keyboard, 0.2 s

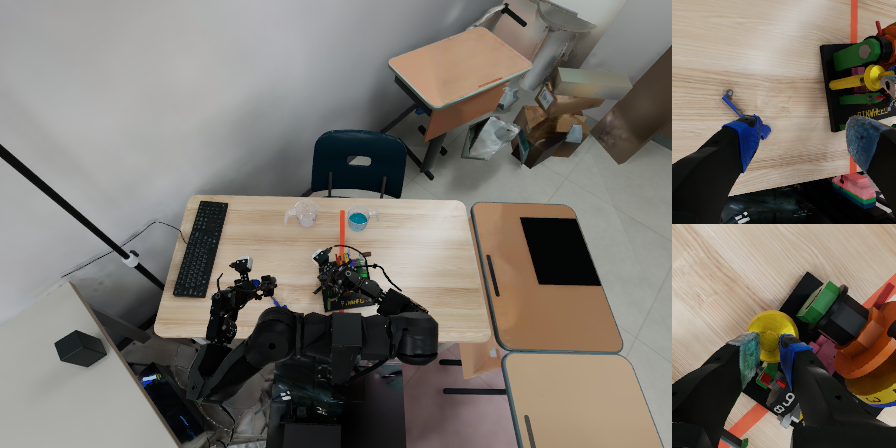R -19 1137 449, -36 86 37, 72 0 70, 12. L -201 1058 397, 36 75 56, 91 -41 -4, 54. Camera 1268, 2 87 50, 100 -2 0

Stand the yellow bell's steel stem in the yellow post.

R> f6 x12
